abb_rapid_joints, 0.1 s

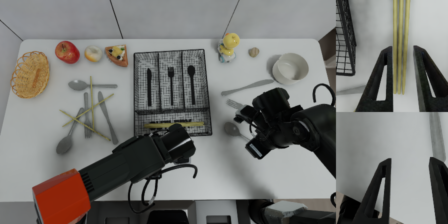R joints 19 96 -78 71 0 -21, 220 -266 97, 0 0 -100, 63 -78 0, 26. L joints -62 121 -115 80 9 27, 189 37 94, 12 0 -99, -99 -3 -12, 14. Camera 147 1 699, 27 -1 -96, -2 -100 1
T_ROB_R: MoveAbsJ [18.6,95.6,-78.3,70.6,-0.5,-20.6], vmax, fine, tool0;
T_ROB_R: g_MoveTo 25.9;
T_ROB_L: MoveAbsJ [-61.9,120.9,-114.5,80.1,8.7,26.6], vmax, fine, tool0;
T_ROB_L: g_MoveTo 14.0;

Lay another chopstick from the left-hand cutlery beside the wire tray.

T_ROB_L: MoveAbsJ [-61.1,120.7,-114.1,79.5,8.4,26.3], vmax, fine, tool0;
